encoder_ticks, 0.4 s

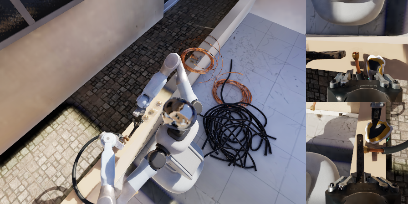R joints -117 -66 80 121 90 -25 -12, 306 76 117, -3 46 -89, 99 11 2, 17. L joints 129 8 -101 -128 8 -41 67, 330 226 137, 11 -24 -96, 0 97 -24, 38. Camera -61 317 1385, 28 -37 -89, -80 -61 0
721,1295,2955,3422,3073,1766,1913,17,3519,2139,901,595,2143,1577,2815,38

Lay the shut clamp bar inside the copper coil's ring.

737,1334,2886,3358,3086,1782,1880,0,3519,2139,901,595,2143,1577,2815,38
